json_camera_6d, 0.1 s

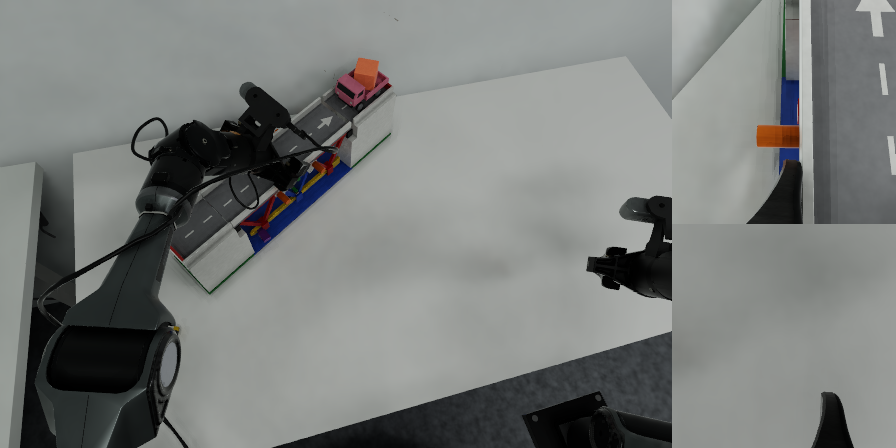R 405 64 649, 7 3 100, 99 15 -8, 44. L -83 -115 735, 45 -14 88, 72 63 -28, 76. Camera 740, 0 -43 -90
{"right": {"position": [0.405, 0.064, 0.649], "rotation": [0.154, -0.988, 0.018, 0.985, 0.152, -0.077], "gripper": 0.044}, "left": {"position": [-0.083, -0.115, 0.735], "rotation": [0.520, -0.762, -0.387, 0.723, 0.633, -0.275], "gripper": 0.076}}

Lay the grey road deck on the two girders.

{"right": {"position": [0.405, 0.064, 0.649], "rotation": [0.154, -0.988, 0.017, 0.985, 0.152, -0.076], "gripper": 0.044}, "left": {"position": [-0.077, -0.120, 0.734], "rotation": [0.523, -0.765, -0.375, 0.722, 0.632, -0.281], "gripper": 0.065}}
